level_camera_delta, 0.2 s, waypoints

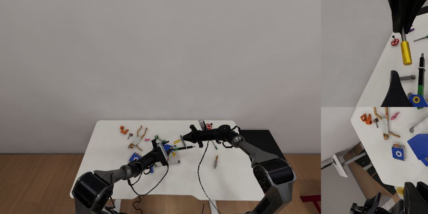R 130 733 418, -81 56 20, 43 78 -45, 6. L 34 739 371, 72 27 63, 41 57 -71, 39. Camera 1019, -1 75 67, 100 2 0

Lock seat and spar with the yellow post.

R498495498500500501494 L504495498501501497499
